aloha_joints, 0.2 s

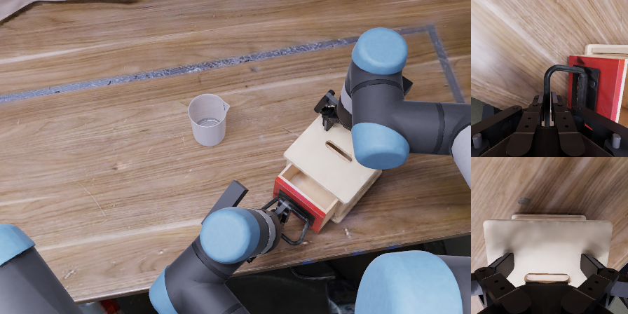R joints -194 -85 121 -126 -90 38, 476 -232 114, 1 0 -100, -79 -61 0, 85. L joints -241 -80 143 -178 -86 -98, 349 -68 61, 27 -35 -90, 55 -71 44, 8. Camera 14 71 1117, 42 -8 -90, -19 -98 0
[-4.203, -1.403, 2.496, -3.111, -1.506, -1.703, 0.09, -3.390, -1.478, 2.110, -2.207, -1.572, 0.665, 1.00]

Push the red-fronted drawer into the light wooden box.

[-4.195, -1.370, 2.455, -3.097, -1.510, -1.697, 0.00, -3.390, -1.478, 2.110, -2.207, -1.572, 0.665, 1.00]
